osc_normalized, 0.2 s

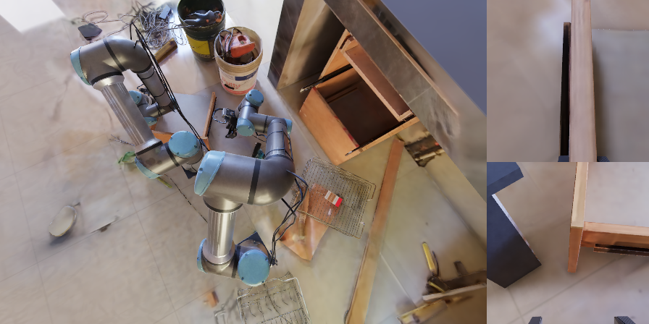R 221 321 287, -42 13 -90, 53 84 -13, 53. L -51 818 69, 23 30 -93, 79 -61 0, 19. Camera 44 -105 1309, 15 22 -96, 85 -52 1

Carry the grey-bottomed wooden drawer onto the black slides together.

[-0.033, 0.028, -0.034, 0.000, 0.000, 0.000, -0.20, 0.015, -0.036, 0.007, 0.006, 0.001, 0.043, 1.00]
